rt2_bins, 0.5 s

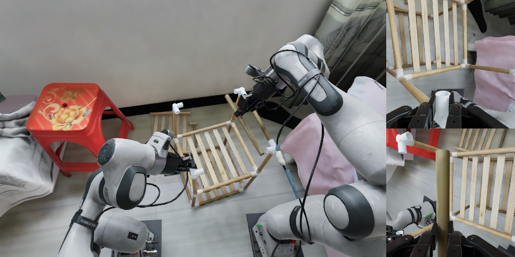R 383 -162 615, -22 59 -78, 21 -75 -62, 18. L 185 42 570, 15 -61 -78, 15 -76 63, 21. Camera -110 50 1338, 52 -3 -86, -6 -100 -1

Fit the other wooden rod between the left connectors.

0 117 184 120 148 133 133 255 128 129 128 128 128 128 255
